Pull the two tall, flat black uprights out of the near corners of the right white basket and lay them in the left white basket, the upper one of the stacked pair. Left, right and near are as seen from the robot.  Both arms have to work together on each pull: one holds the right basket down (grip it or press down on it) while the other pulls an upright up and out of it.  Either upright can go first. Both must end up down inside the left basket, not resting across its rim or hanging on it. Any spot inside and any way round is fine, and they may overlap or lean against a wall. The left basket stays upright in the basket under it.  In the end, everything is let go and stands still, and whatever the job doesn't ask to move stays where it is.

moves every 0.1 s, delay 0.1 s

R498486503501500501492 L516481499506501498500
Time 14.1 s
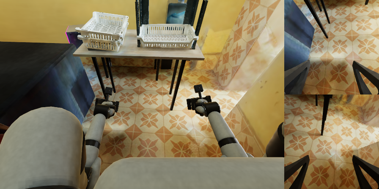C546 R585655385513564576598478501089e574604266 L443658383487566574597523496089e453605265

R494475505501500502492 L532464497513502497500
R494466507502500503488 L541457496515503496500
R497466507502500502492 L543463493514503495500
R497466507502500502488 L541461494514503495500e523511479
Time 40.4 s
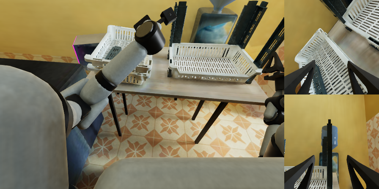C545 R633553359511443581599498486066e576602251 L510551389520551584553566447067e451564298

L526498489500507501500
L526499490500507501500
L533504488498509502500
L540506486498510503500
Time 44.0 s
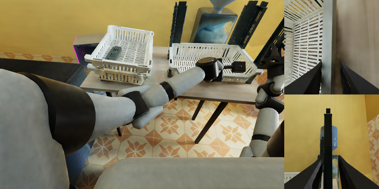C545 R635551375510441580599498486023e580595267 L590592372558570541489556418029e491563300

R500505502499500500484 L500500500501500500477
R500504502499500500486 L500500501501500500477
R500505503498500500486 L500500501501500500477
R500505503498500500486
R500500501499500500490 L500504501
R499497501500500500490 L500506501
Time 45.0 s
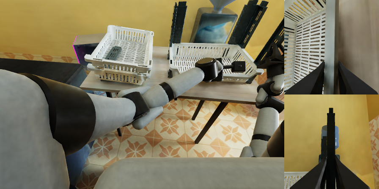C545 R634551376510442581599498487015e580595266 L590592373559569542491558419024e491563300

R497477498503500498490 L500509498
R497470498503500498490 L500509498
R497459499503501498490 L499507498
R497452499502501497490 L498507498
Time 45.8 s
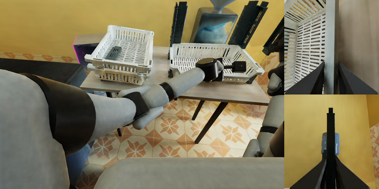C545 R633531376509440579599497487015e583592269 L591592373559568543490559420024e491563300

R501490501 L499500499
R501489500 L498500499
R501492501 L498501499499499501540
R501492500 L498501499499499501540
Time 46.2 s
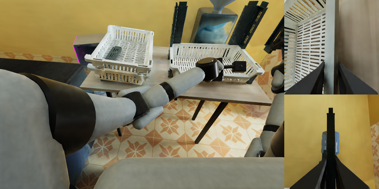C545 R633529376509442581599497487015e584591269 L591592373559569542490558419027e491563300

R501492499 L499501500500499501538
R501491500 L499501500500500501518
R501491500 L499501500500499501505
R501494500
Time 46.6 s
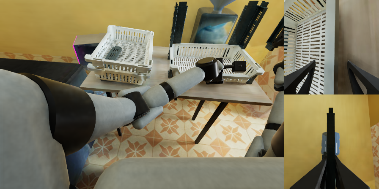C545 R633526376509442581599497487015e585591270 L590592373559569542490558419066e491563300

R501498499
hold
hold
hold
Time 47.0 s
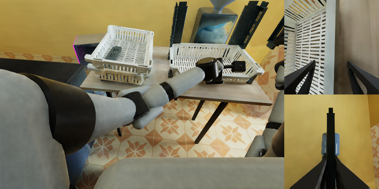C545 R633525376509441580599497487015e585590270 L590592373558570542490557419066e491563300

hold
hold
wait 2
R498499502497498501490 L498486493
R497499505495496501490 L496473487
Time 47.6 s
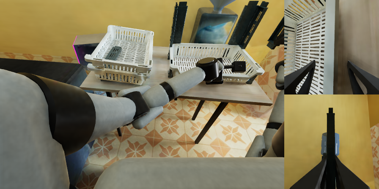C545 R633525376509442581599497487015e585590270 L590592372557570543490557419066e490563300

R496497505495496500490 L496465484
R497500503496497500490 L496480490
R492497506496496499490 L485486497496500502500
R489497510495495500490 L475484500493499503500
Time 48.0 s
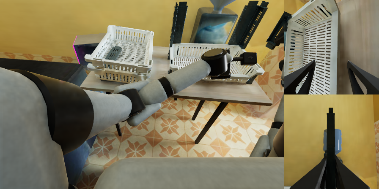C545 R633525378506448585600498491015e587589269 L589580367558570542490557419066e487561302

R487496512494494500490 L471475503494498502500
R483494515494493500490 L470476506494498502500
R481495519494493500490 L468481507493499502500
R478496521494492500490 L466481510493498502500
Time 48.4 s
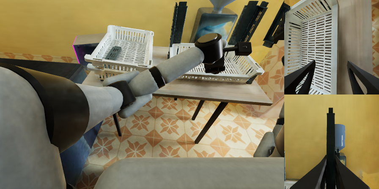C545 R629524382502456590600499498015e590587271 L578572367555576535489548413066e481556304

R484497515495494500490 L475486507495498502500
R479501512495494500490 L477486506496498502500
R467505514493493500490 L473483505494499502500
R459505515492492500490 L466478509493498502500
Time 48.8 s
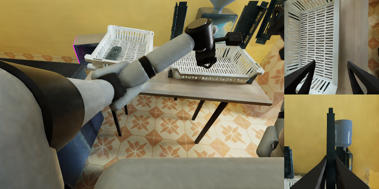C545 R622523388494464593600500506015e591584273 L568567369551581529488540409066e475551306

R472499509495495500490 L475485507495498502500
R474499508495495500490 L476489508498497501500
R467503511493494501490 L471490509499496500500
R459503514493492501490 L464488513499495500500
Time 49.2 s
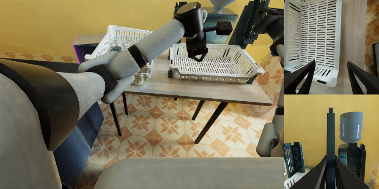C545 R610525392487473595599501513015e592583275 L557561371548583526490535407066e469546307

R472500509496494501490 L474492510499497501500e483488500
R474500508496495500490 L475495511501496500500e482493498
R468503510494494500490 L470495517505493499500
R459502511493493501490 L463498520506492498500
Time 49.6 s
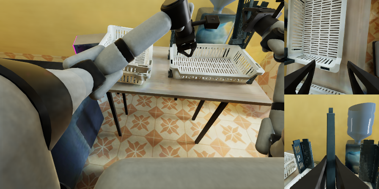C545 R599526396480481596598503521015e591581277 L547558375546584529495535406066e462544307

R472499507496495501490 L472500515504494498500
R471498505496495501490 L472500515505494499500
R466502506495495501490 L470498517506493499500
R458501507495493501490 L464498520507491499500
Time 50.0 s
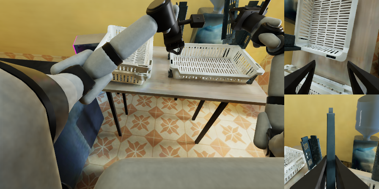C545 R587527399474489596596506527015e590578281 L536558380545581537503540409066e456546305

R470499505497495501490 L472500515505493499500
R472499503497496501490 L473500513505494499500
R465501502496496501490 L468498516506493498500
R457501502495495501490 L461498519507492498500
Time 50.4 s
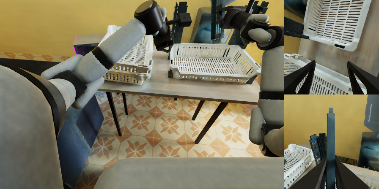C545 R575528401469494595595509531015e588577284 L525557386542577547512547412066e450549302

R469499501497496501490 L472500513505494499500
R470498500498496500490 L473499510505495500500
R465501500497496500490 L468496511507494499500
R456501499497495501490 L460495513508492499500
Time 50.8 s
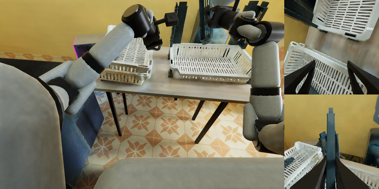C545 R563529401465500594593511535015e585576287 L513556391539573556520552417066e445552300

R470498499498497501490 L472500509505494500500
R470498499498497501490 L473498506505494500500
R465499499497497501490 L467494506507493499500
R456500497497495501490 L459494508508492499500
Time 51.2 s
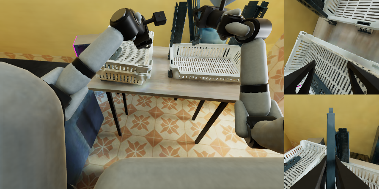C545 R551530401462504592592514537015e580576290 L502555393535568564528558423066e440555296

R469498498499496501490 L469499505505494499500e486504490
R470498498498497500490 L471499504505494499500e487503490
R465500499497497500490 L467494504506493499500
R457500499497495501490e470500510 L460494505507492499500
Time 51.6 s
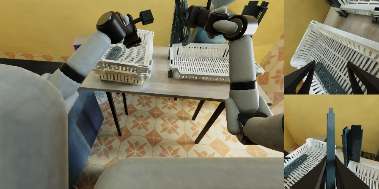C545 R539530400458507590590516541015e574576293 L489553396529562572536563431066e435557292

R471501500497497501490e473502508 L472499502504495500500
R470503501497497501490 L473499501504495500500
R463506502496497501490 L469494501506494499500
R458505502495497501490 L461493502508492499500
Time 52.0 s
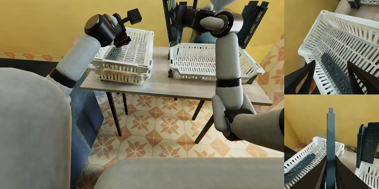C545 R526531400454510588588519543015e566576296 L476551396523557579542567439066e431560288

R471501501497498500490 L474499500505495499500
R472502503497498500490e471498505 L475499498504495499500
R467507506495498501490e464497505 L469494496506494499500
R456507504494496503490 L461491495507492500500
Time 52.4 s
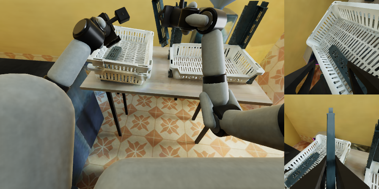C545 R516532401453515587588521543015e557574298 L464549396516551585549570448066e428564284

R468506502496497501490 L475498496505495500500
R473507504496499500490 L478498495504496500500
R468507507495500501490e468491502 L474495493505495499500
R458508507494498501490e461489502 L468492492507493500500
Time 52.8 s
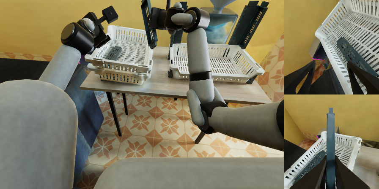C545 R504536404452521585586526543015e547572300 L453547394510545589554573457066e426567279

R466503503496497502490 L480497494504496500500
R468508503495498501490 L481498494504496500500
R467512506493499502490 L475493492505495500500
R463512507493499502490 L472493491506494500500
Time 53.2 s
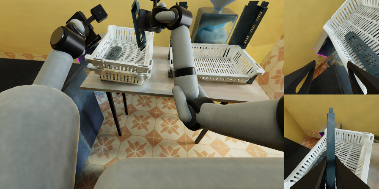C545 R492541406449527582585532542015e536568300 L443545391503539592558575466066e425571275

R467512505492500503490 L473495491505495500500
R471519503489500503490e473484498 L474495491505495499500e497507488
R482517502491501502490e479489498 L480496494505496500500
R486520499490501503490 L483496495504496501500
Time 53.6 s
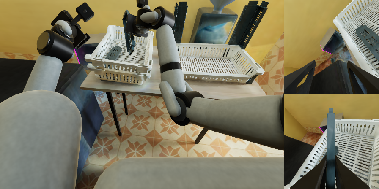C545 R481548408449536578584540536015e528562300 L432542388496533594561576476066e424574271

R487530497486501504490 L482496494504496500500
R491531498487501503490 L484494494504497500500
R489529497487501503490 L488496496503498500500
R488530496486502504490 L489497496503497500500
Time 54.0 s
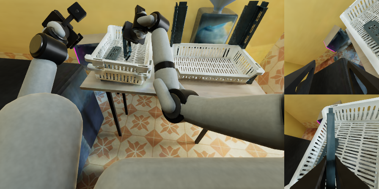C545 R478559408449547572583549526015e523559300 L425541386491530595562577482066e424576269

R489525496488501503490 L489496496503497500500
R488524496489501503490 L491497497503498500500
R488527497487502504490 L491496497503498500500
R490518498491501503490 L494497498
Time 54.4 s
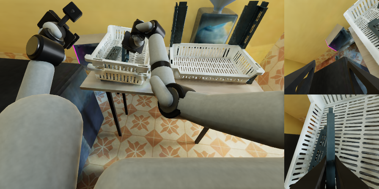C545 R476573407449558563581557513015e521556300 L422540385488527595563577486066e424577268

R494509500496500501490 L497498499
R495507501497500501490 L499498499
R497507500497500501533 L499498499
R496503499499499500533 L499498499
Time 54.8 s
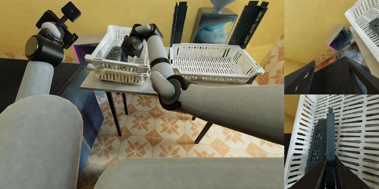C545 R474578407449562559580559507018e521551302 L421540385488527596563577487066e425577268

R496500499501499500526 L498497499
R497499500501500501506 L498498499
R497499500
R496500499
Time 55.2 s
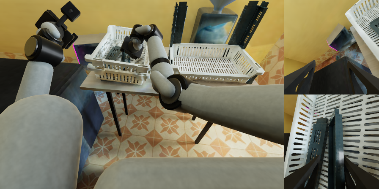C545 R475578407449563559580559506046e521551302 L421540385487526596563577487066e425577268

R496499500
R499484497505497499506
R502469494509495498506
R501474494507496499500
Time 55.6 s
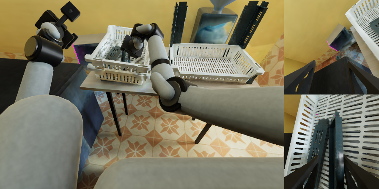C545 R475574406448560560580558511049e521553301 L421540385487526596563577487066e425577268

R502480494506496500506
R503480492506495499506
R502477494507496499500
R498486496504497499500
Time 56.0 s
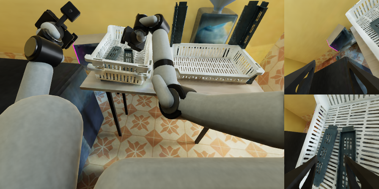C545 R478563404446555563581556520056e522557300 L421540384487526596563577488066e425577268

R498491496503497499506
R500489496504497499506
R499486496504497500500e496501498
R497490496503497500500e494500497
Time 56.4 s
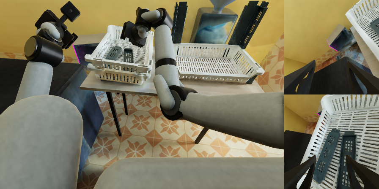C545 R479558403445552565581553525061e522558300 L421540384487526596563577488066e425577268

R497493496
R498493497502499500500
R497492497503498499500
R497493497503498499500
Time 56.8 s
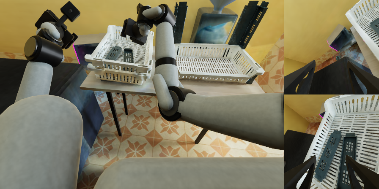C545 R479555402444551565580553528061e521558300 L421540384487526596563577488066e425577268

R498494498
R498496498
R497499498
R497499499
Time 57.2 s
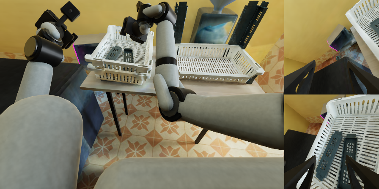C545 R479553402444550566580552530061e521558300 L421540384487526596563577488066e425577268

R496499499
R496499499
R496499499
R496500499
R496500499
R496499499
R497499499
R496499499
R498499499
R498499500
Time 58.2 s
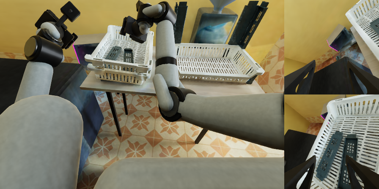C545 R479553402443550566580552530061e521558300 L421540384487526596563577488066e425577268

R498500500
hold
hold
hold
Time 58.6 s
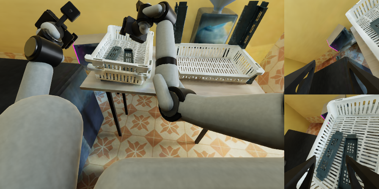C545 R479553402443549566580552530061e521558300 L421540384487526596563577488066e425577268

hold
hold
hold
hold
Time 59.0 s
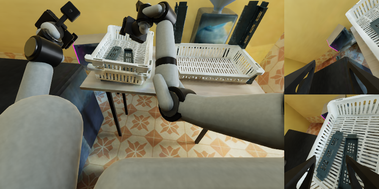C545 R479553402443549566580552530061e521558300 L421540384487526596563577488066e425577268

hold
hold
hold
hold
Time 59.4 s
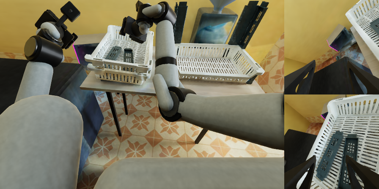C545 R479553402443550566580552530061e521558300 L421540384487526596563577488066e425577268

done
